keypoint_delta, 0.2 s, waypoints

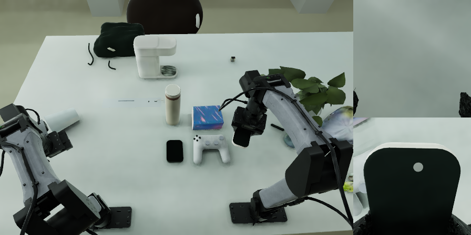R 260 666 384, 0 100 -1, 94 -1 -35, 59. L -409 666 287, -17 97 18, 81 3 58, 93. Camera 826, 1 83 55, 100 -2 0

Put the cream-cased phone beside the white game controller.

R531523500534498498462500539 L500500500504500502497500497
